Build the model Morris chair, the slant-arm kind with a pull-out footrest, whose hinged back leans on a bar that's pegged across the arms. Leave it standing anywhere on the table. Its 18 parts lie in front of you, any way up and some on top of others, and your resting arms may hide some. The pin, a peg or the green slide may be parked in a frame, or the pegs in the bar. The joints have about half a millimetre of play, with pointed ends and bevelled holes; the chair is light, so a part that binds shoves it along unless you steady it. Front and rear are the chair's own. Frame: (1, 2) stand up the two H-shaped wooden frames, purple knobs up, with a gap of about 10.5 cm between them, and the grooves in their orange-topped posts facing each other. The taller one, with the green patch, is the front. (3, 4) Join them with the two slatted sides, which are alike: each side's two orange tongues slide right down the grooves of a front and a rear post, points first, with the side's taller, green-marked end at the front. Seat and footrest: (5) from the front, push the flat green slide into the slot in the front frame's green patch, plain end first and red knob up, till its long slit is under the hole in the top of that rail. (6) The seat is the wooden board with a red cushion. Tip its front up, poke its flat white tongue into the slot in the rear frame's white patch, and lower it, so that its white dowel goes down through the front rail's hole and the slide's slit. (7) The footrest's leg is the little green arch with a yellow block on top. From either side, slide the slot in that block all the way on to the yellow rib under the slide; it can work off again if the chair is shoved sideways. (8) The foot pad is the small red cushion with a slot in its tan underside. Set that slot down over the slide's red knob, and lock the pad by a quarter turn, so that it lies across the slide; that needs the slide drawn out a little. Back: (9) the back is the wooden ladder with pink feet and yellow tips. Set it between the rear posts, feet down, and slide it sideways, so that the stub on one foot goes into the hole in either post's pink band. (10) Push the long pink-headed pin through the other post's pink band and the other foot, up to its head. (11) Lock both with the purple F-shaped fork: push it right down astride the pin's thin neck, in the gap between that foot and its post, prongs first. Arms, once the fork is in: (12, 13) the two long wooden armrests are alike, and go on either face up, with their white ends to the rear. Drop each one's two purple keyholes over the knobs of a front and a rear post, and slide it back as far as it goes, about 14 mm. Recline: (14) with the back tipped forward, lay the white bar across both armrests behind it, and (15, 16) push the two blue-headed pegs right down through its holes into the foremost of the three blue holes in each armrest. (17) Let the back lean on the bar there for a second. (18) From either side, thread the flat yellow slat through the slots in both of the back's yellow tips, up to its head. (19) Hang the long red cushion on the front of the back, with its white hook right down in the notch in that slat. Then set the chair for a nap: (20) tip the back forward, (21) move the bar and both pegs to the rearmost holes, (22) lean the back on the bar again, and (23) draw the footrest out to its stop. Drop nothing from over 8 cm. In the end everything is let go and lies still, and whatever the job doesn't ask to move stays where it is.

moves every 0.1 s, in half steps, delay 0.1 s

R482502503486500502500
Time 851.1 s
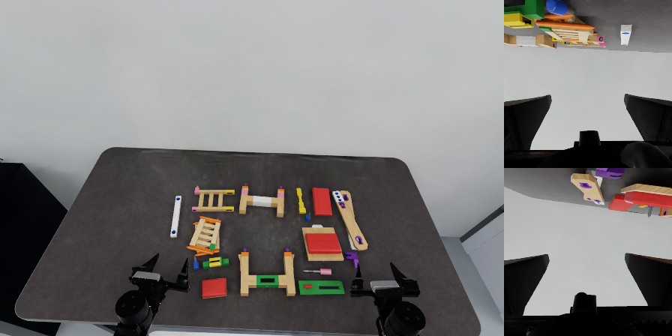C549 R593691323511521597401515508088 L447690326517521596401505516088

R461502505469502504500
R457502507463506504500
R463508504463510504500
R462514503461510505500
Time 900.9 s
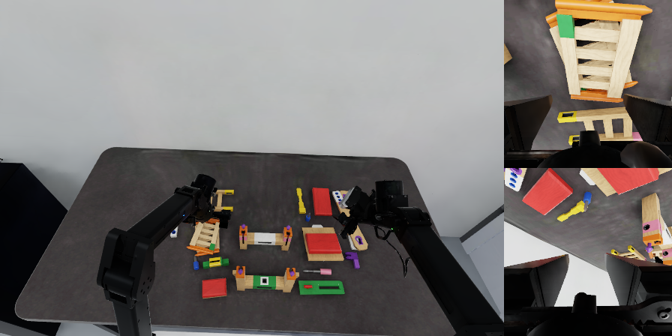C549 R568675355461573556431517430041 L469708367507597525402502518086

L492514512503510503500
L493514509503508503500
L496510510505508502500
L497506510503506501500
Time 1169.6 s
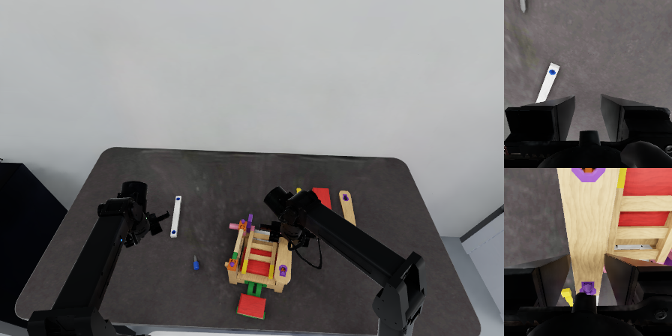C549 R531693339503599512402501519038 L424687343482596522415496448028

hold
hold
R500502500500500500518
R500502500500500500518
R500502500500500500515
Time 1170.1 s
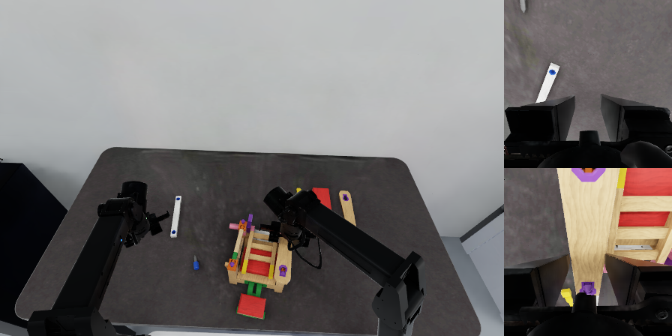C549 R530693339503599512402501519046 L424687343482596522415496448028

R501496502
R502494504
R501496502
R501496502
R502474499
R503452497
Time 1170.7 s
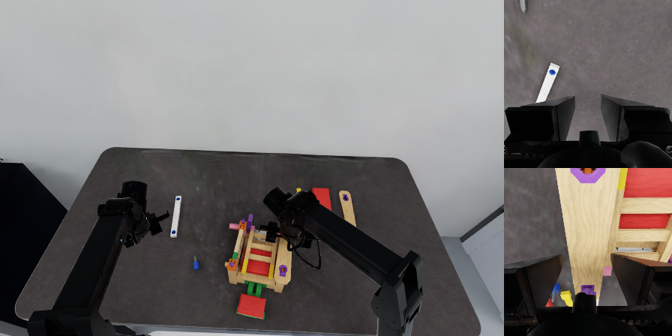C549 R530694339503599511402501519055 L424687343482596522415496448028

R530462509512500497500
R559480523522498495500
R574488539530498494500
R549488534524498495500
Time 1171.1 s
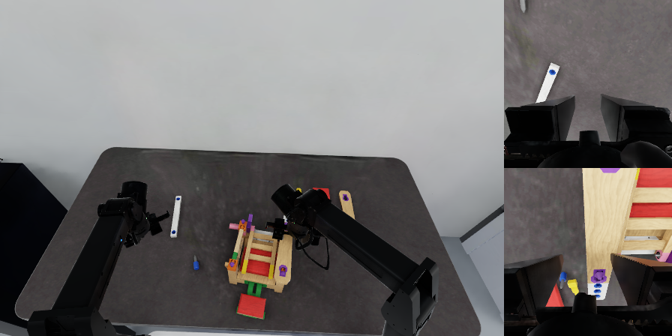C549 R537689341504598518402501518055 L424687343482596522415496448028

R544496534522496495500
R557506535526496496500
R569506543531496496500
R548498539526496496500
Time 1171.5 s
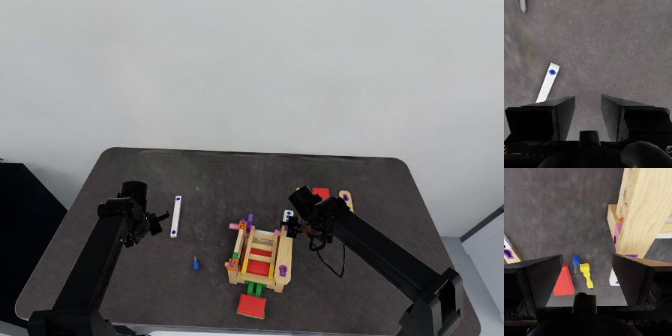C549 R547690346506595531401500517055 L424687343482596522415496448028

R543502536524496496515
R555508538526496496515
R566510544531496496508
R545502536526498496500
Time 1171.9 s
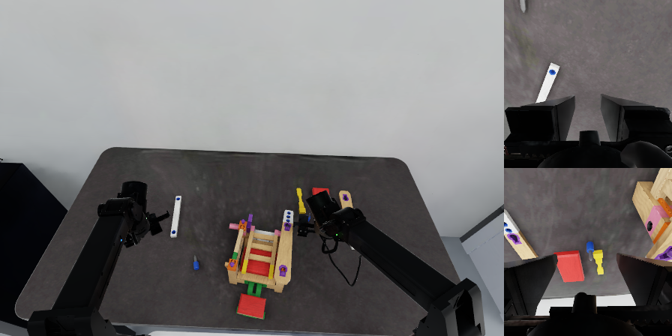C549 R558694351507590544401500515069 L424687343482596522415496448028

R540502535526496496500
R551510540528496495500
R563514543531496496500
R540502535525496498500
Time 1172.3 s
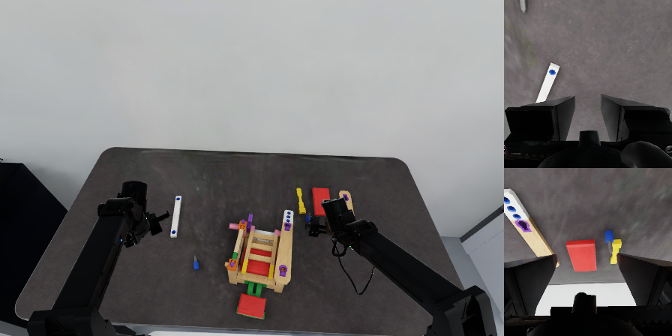C549 R568698356509582556401501514069 L424687343482596522415496448028

R537502537525496498489
R546512538527494498489
R558520541529496497494
R538508534523496497500
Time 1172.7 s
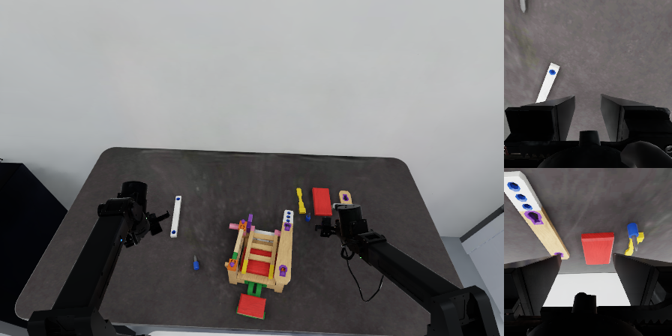C549 R578703361509574566401501513059 L424687343482596522415496448028

R533508534524494496500
R543516536527494498500
R552524537527496498500
R535508533524496496500
